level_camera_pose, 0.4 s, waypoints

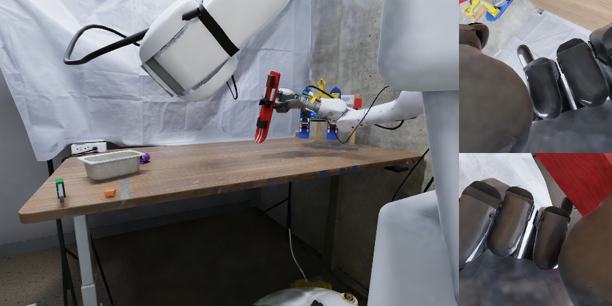R 157 6 976, -74 50 -44, 64 33 -69, 50, tips -75 -136 221, -74 -198 222, -31 -144 124, -10 -148 122, 4 -150 111. L -8 -87 881, 89 32 33, -42 26 87, 33, tips -52 140 226, -51 184 228, -23 143 133, -3 147 129, 11 154 117. Camera 228, 0 20 98, 100 0 0
R539501494426550456564533431050t500500500i500500500m500500500r500500500l500500500 L498478470589532533458526587033t500500500i500500500m500500500r500500500l500500500

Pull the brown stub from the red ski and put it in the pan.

R540501496424541450562525426004 L504466474588533534458525587033
